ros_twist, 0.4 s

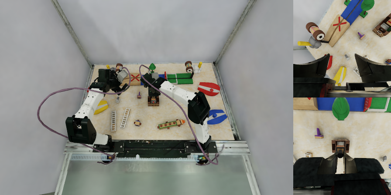R 348 -1 124, 52 0 -85, 1 -100 1, 17. L 386 239 191, 64 -38 -67, -69 -67 -27, 89. Camera -156 12 972, 49 4 -87, 1 -100 -4

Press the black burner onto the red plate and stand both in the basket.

right_twist: {linear: {x: 0.000, y: -0.001, z: -0.003}, angular: {x: 0.00, y: 0.00, z: 0.00}}
right_gripper: {position: 0.000}
left_twist: {linear: {x: 0.000, y: 0.000, z: 0.000}, angular: {x: 0.00, y: 0.00, z: 0.00}}
left_gripper: {position: 0.090}
